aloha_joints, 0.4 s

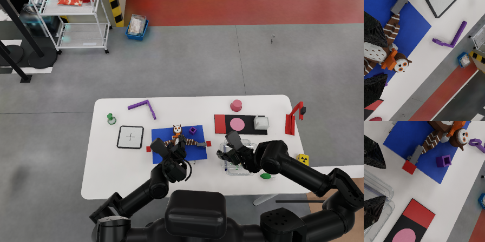R joints -48 -71 57 -130 -94 48 -36, 424 -185 142, 53 26 -80, 53 -84 8, 48. L joints -18 25 -48 -129 76 -4 87, 455 51 188, 77 -1 -64, 42 -75 52, 48. Camera 1 41 1280, 45 -2 -89, -3 -100 1
[-0.319, 0.437, -0.840, -2.259, 1.331, -0.066, 1.511, 0.51, -0.834, -1.235, 1.001, -2.273, -1.647, 0.836, -0.625, 0.51]

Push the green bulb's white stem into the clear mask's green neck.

[-0.326, 0.572, -0.719, -2.296, 1.454, 0.038, 1.448, 0.51, -0.893, -1.313, 0.992, -2.277, -1.553, 0.987, -0.403, 0.52]
